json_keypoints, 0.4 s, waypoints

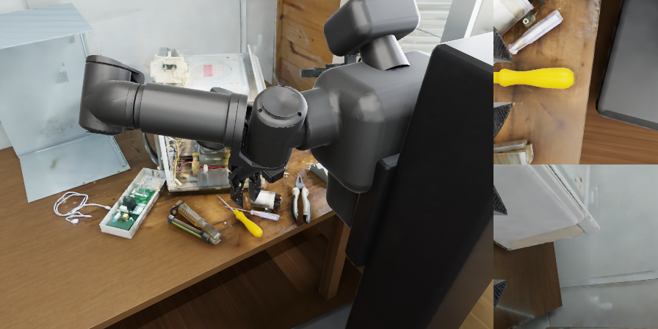R 525 -166 298, 90 23 -36, 18 -97 -18, 60. L 225 186 112, 0 0 -100, -27 96 0, 40. Camera -489 473 870, 72 -29 -63, -38 -93 0
{"right": {"points": [416.1, -194.6, 340.9, 517.4, -127.8, 305.3, 531.7, -205.0, 290.7]}, "left": {"points": [224.4, 185.8, 231.6, 216.5, 214.5, 111.6, 232.9, 157.2, 111.6]}}

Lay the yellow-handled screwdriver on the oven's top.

{"right": {"points": [416.2, -194.7, 341.2, 517.5, -127.7, 305.5, 531.8, -205.4, 290.8]}, "left": {"points": [224.3, 179.9, 222.7, 216.1, 208.8, 102.7, 232.4, 151.0, 102.7]}}
